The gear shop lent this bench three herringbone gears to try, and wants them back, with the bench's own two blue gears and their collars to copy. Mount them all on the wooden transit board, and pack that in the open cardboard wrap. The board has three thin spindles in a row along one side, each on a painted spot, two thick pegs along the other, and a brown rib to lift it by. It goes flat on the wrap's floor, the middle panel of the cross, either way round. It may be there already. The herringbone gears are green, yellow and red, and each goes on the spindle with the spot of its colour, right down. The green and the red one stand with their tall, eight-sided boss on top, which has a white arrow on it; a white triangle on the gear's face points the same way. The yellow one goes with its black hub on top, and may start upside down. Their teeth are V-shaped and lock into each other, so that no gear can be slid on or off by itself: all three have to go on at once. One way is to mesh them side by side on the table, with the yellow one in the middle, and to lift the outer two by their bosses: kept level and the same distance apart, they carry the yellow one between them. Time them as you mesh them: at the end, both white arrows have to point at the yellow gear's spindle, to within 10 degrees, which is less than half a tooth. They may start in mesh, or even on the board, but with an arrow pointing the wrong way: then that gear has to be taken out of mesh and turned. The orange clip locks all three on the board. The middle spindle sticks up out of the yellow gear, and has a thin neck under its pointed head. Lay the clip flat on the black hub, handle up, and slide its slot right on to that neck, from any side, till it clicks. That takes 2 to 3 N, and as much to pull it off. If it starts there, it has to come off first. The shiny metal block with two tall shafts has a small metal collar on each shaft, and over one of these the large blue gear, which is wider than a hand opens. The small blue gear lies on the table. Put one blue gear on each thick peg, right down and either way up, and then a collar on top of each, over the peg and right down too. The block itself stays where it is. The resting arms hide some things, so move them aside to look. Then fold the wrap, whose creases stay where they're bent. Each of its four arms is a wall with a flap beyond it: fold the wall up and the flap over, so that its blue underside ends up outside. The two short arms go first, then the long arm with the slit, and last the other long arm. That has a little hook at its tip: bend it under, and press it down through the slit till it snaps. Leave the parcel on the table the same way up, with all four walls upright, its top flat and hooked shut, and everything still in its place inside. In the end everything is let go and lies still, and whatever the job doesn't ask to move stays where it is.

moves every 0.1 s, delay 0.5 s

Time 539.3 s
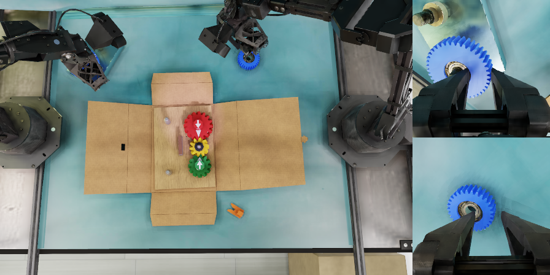C579 R529700344513598482434522572032 L423689330484597517562524425024

R500505500
R500506500
R501507500
R501508499
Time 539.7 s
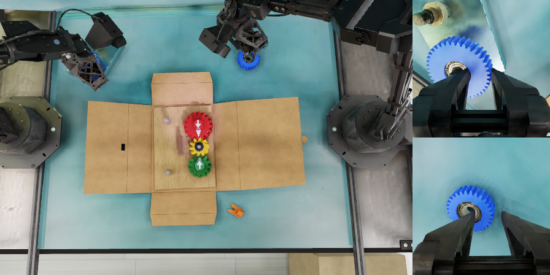C579 R528700344513598483434521572032 L423689330484597517562524425024

R501508499
R502506500
R502505500
R501505499
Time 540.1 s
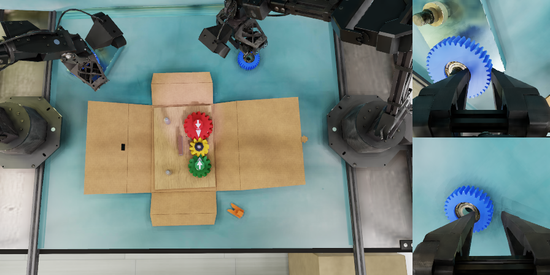C579 R528701344512598483434520573032 L423689330484597517562524425024

R501505499
R501504499
R501503500
R501502500
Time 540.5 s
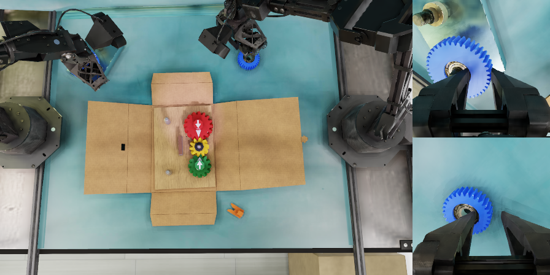C579 R528702344512598483434520573032 L423689330484597517562524425024

hold
hold
hold
hold
hold
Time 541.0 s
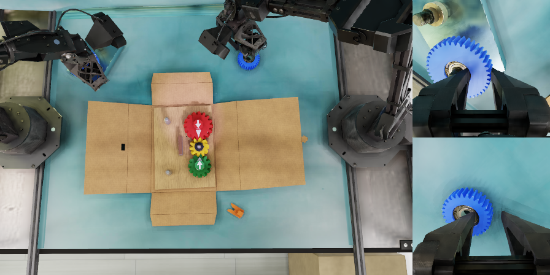C579 R528702344513598483434521572032 L423689330484597517562524425024

R501499500500500500491
R501499499500500500491
R502499499500500501484
R501499500501500501487
R500499501501500501480
R500500502501500501484
R500500501501500501486
R500500501501500501486
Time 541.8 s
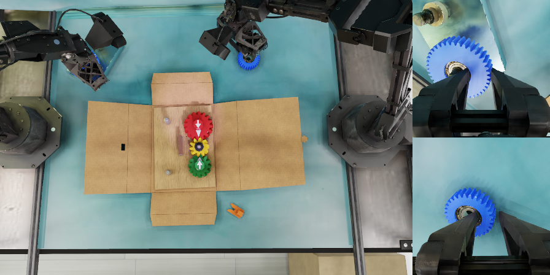C579 R529703343514597482435523572023 L423689330484597517562524425024

R500501501500500500486
hold
hold
hold
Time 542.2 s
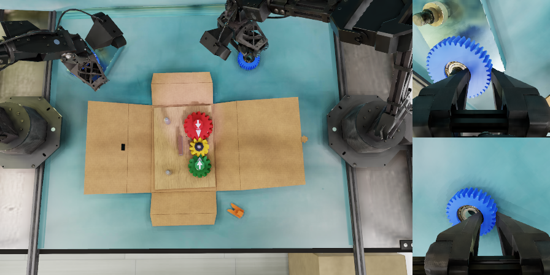C579 R529702343513598482434522572015 L423689330484597517562524425024

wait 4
L500493501
L500487500
L500481500
L501479501
L501479501
L502479502
L505474499500502500490
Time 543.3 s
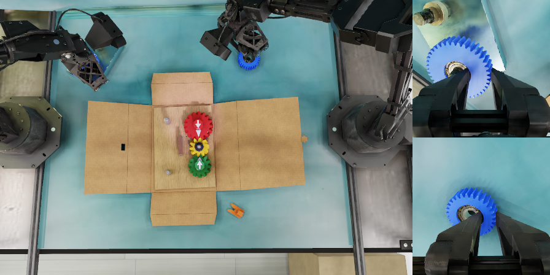C579 R529702343513598482434522572014 L423689330484597517562524425024

L507469498
L518477489501507499490
L528487482501512499490
L535494476500515499490
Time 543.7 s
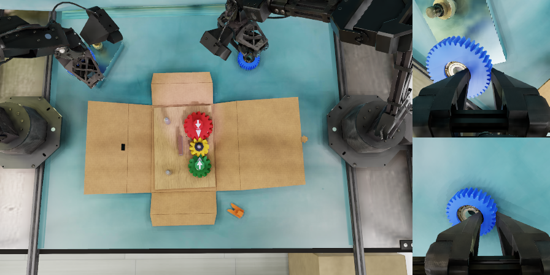C579 R529702343513598482434522572014 L423683330484597517562523425024

L525497484500510499490
L525498484500509499490
L530498483500510499490
L536498477500513499490
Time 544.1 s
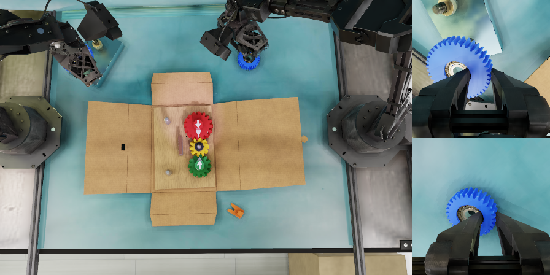C579 R529702343513598482434522572014 L426675327484597517558523422024

L528498483501510499490
L527497483501510499490
L530497481501511499490
L536498477501514499490
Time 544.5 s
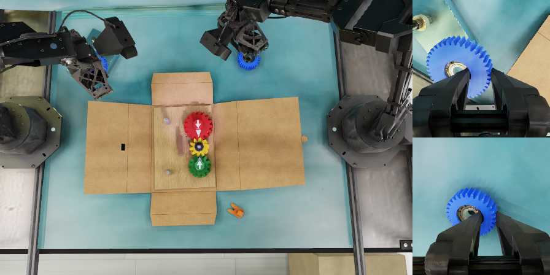C579 R529702343513598482434522572014 L434675321487597518548522415024

L528498482501511499490
L527498483501511499490
L531497481501512499490
L536496477501514499490
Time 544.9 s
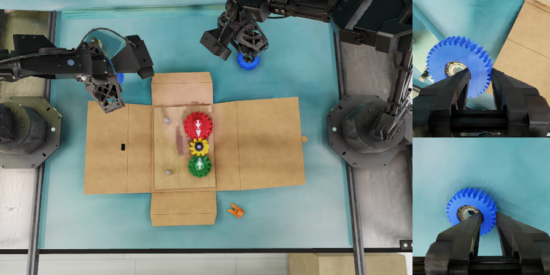C579 R529702343513598482434522572014 L445675312490598519535521409024

L527496482502511499490
L527497482502511499490
L532497481502512499490
L536497476502514499490
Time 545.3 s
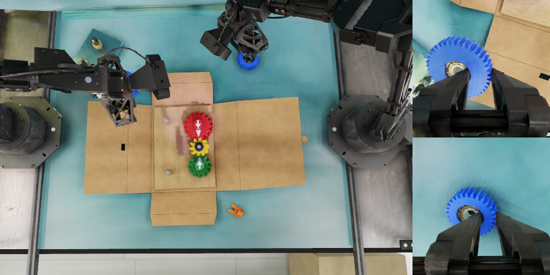C579 R529702343513598482434522572014 L455675305493598520522521405024

L527497481501511499490
L521504486501508498490
L518510491501506498490
L517512492501506498490
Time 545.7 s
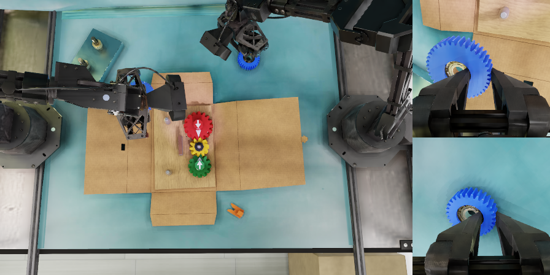C579 R529702343513598482434522572014 L465675297496597522508522403024

L516510491501506499490
L512504494501504498490
L508503497501502498490
L506504500
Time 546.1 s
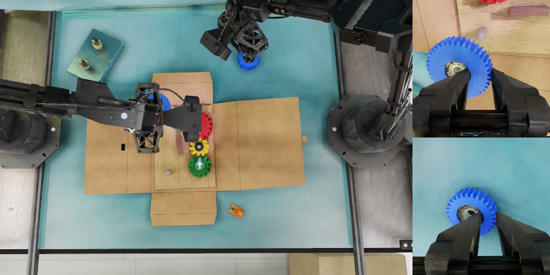C579 R529702343513598482434522572014 L473677291498597523496523403024

L505505500
L503506500
L501506500
L500507501
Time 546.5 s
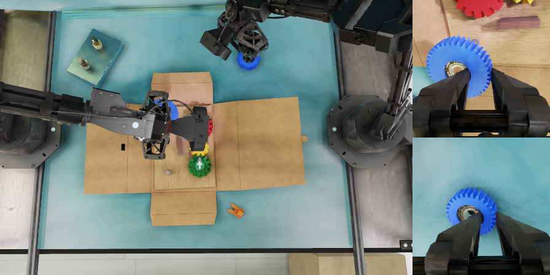C579 R529702343513598482434522572014 L477682288499597523492523403024

L500507500
L500504500
hold
hold
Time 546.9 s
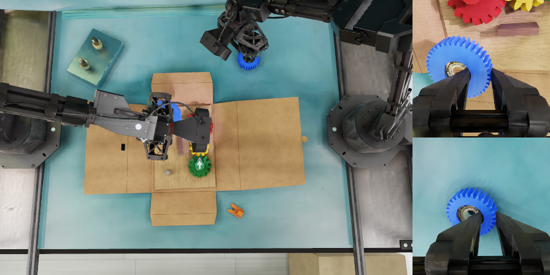C579 R529702343513598482434522572014 L478684288501597523491523403024

hold
hold
hold
hold
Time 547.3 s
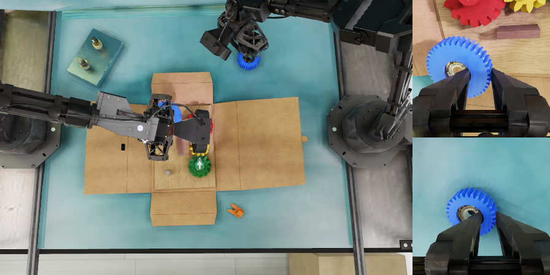C579 R529702343513598482434522572014 L478687288501597523491523403024

hold
hold
hold
hold
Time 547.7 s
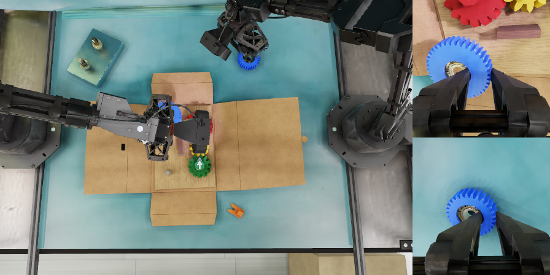C579 R529702343513598482434522572014 L478687288501597524491524403024

L500502500
L500505500
L499507501
L498506501
L499504500
L499503501
L499502500
L499503501
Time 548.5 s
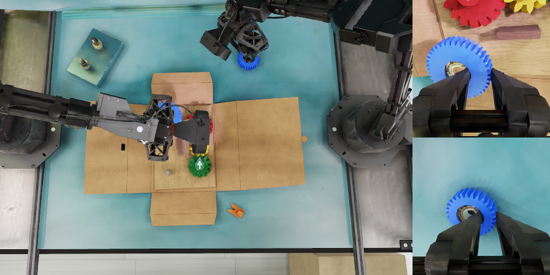C579 R529702343513598482434522572014 L478687288502597524491524403024

L499503501
L499502500
hold
hold
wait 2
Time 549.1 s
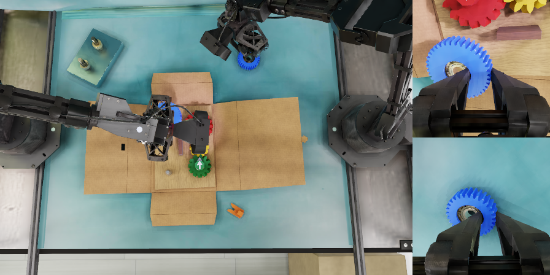C579 R529702343513598482434522572014 L478688288502597524491524403024

L500503500
L500504500
L500505500
L501505500
L501506500
L500506500
L500506500
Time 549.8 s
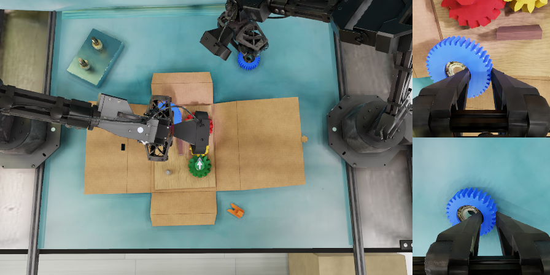C579 R529702343513598482434522572014 L478689288501597524491524403024

L500507500
L500506500
L501506500
L500507500
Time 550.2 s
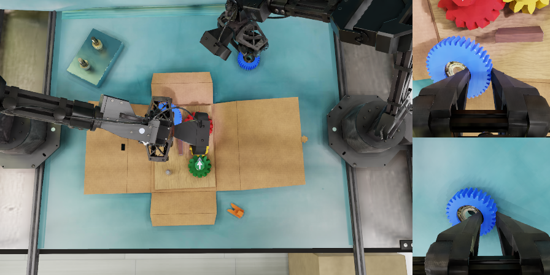C579 R529702343513598482434522572014 L478691288501597524491524403024

L501506500
L501506500
L501507499
L501506500
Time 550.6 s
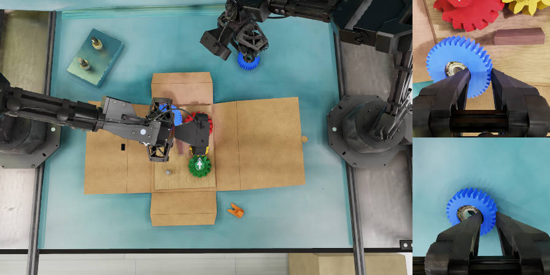C579 R529702343513598482434522572014 L478693288501597524491524403024

L500507500
L500507500
L500506500
L500504500
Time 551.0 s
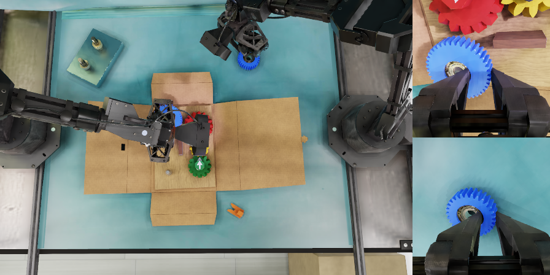C579 R529702343513598482434522572014 L478695288501597524491524403024

hold
hold
hold
hold
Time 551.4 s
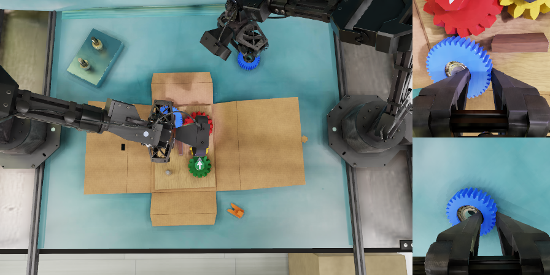C579 R529702343513598482434522572014 L478698288501597524491524403024

L500499498500501500514
L500499497500501500506
L500499498
hold
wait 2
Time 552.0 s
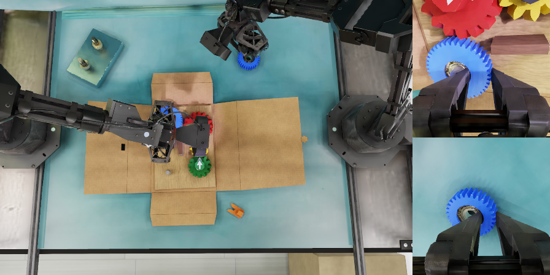C579 R529702343513598482434522572014 L478699288501597524491524403024

L499493499
L500486499
L501481499
L504476499
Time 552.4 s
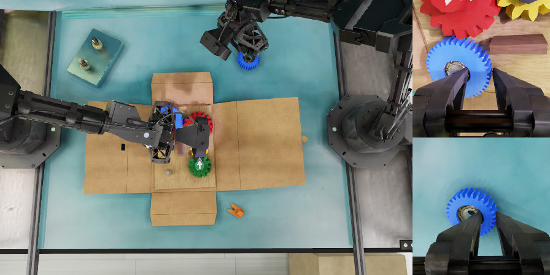C579 R529702343513598482434522572014 L478699288501597524491524403029

L503470500499499497509
L500467502499499497509
L491472513499495495509
L484479523499491493500
L478486531500488492500
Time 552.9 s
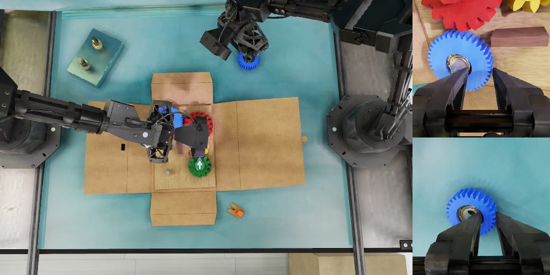C579 R529702343513598482434522572014 L477696288499597525490524404029

L476489534500487492500
L475490534500487493500
L475490534499487493500
L483493523499490495500
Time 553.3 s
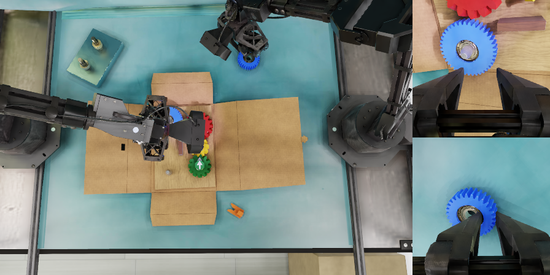C579 R529702343513598482434522572014 L475689288500597524492524403039

L483493524500490495500
L479493526499489494500
L475492533499487493500
L483494524499490495500
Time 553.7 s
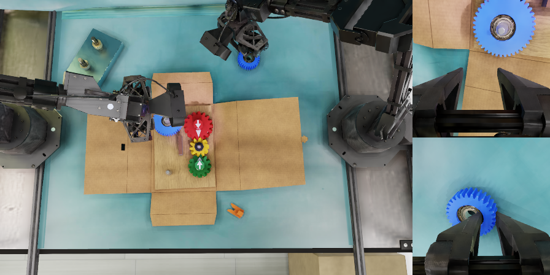C579 R529702343513598482434522572014 L465685300505597524510524403041

L483495523499491495500
L480495525499491494500
L475493532499488494500
L482495524499491496500
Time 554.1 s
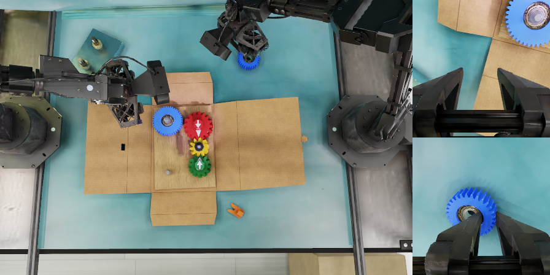C579 R529702343513598482434522572014 L457682309508597524523522405041

L483496523499491495500
L480495525499490494500
L475494532498487494500
L482497522498491496500
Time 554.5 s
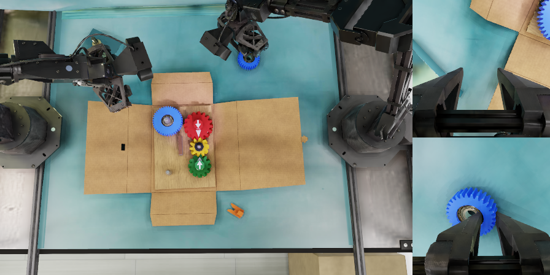C579 R529702343513598482434522572014 L450680318512596525536519409041

L482496522498491495500
L480495525498490494500
L475494532498487494500
L483496523499491496500
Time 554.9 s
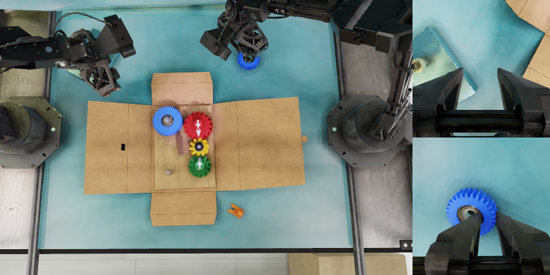C579 R529702343513598482434522572014 L442678327515596525547516413041

L487498522498492496500
L490498522498493496500
L488497526498492495500
L492495525499493495500
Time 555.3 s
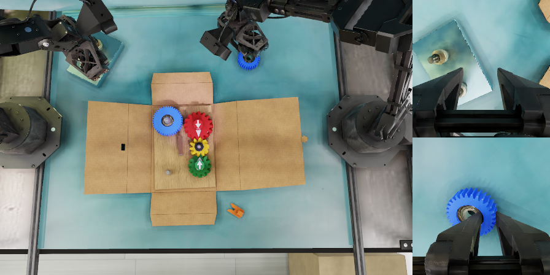C579 R529702343513598482434522572014 L434676336518595525558511419041

L496495521499494496500
L500500516500496498500
L503505511
L505506508
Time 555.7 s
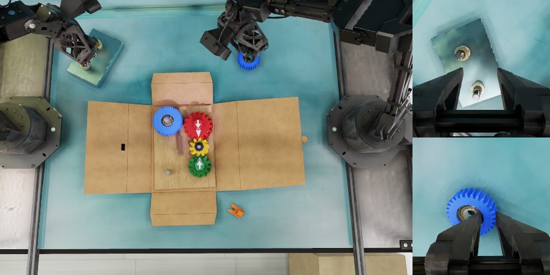C579 R529702343513598482434522572014 L428675343519595525566507425041

L504507507
L504508507
L503508506
L503508505
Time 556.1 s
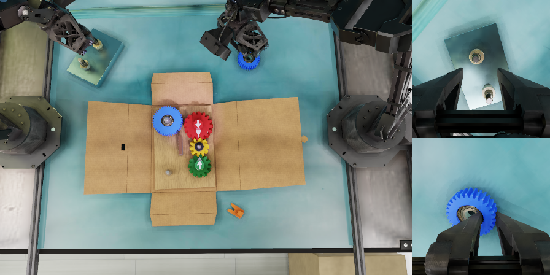C579 R529702343513598482434522572014 L425675348520595525570504429041

L502506503
L501505502
L501503501
L501503501
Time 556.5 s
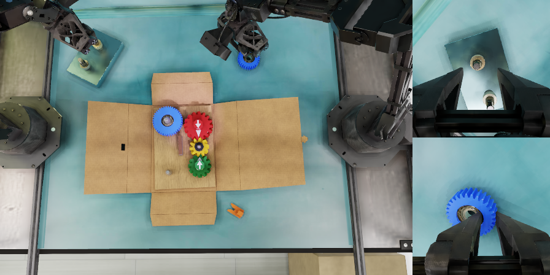C579 R529702343513598482434522572014 L426677350521594526570504429041

L500503502
L500503502
L500502501
hold
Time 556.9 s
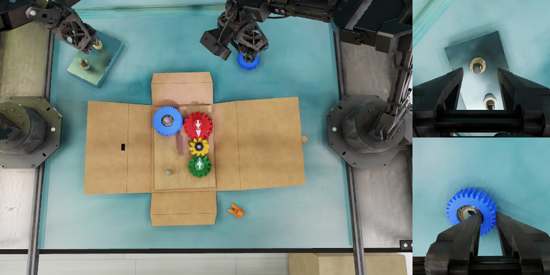C579 R529702343513598482434522572014 L427678351521594526570504429041

hold
hold
hold
hold
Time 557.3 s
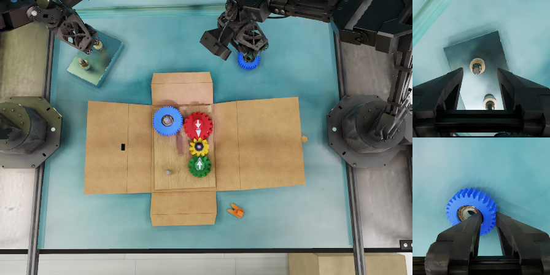C579 R529702343513598482434522572014 L427679351521594526570504429041

hold
R500488500 L499505501
R500475500 L496510502
R495463496501501501490 L496514501
R490453493502502503490 L497515499
R487450490502502503490 L498514499
R481458480502504503490 L498514498
R476467471502505503490 L499514498
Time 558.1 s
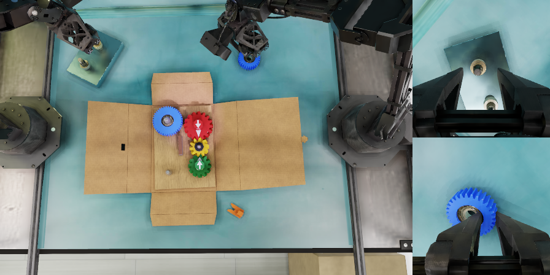C579 R530702343514597482435523572014 L427680351521594526570504429041

R473472466502505503490 L499515498
R480478476501503503490 L499511498
R480483476501504503490 L499510498
R478487473501506503490 L499510498
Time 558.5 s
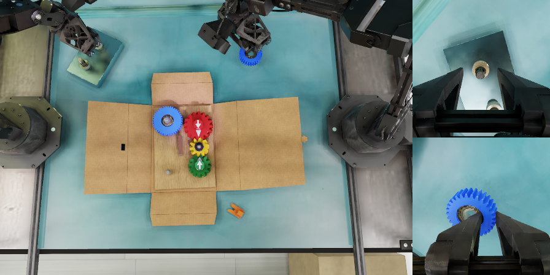C579 R528690340514597481437524574014 L426684352521594526570504429041

R474488466501507503490 L499513497
R478489472501504503490 L499510498
R478490473501504503490 L499506498
R477491471501506503490 L500502498
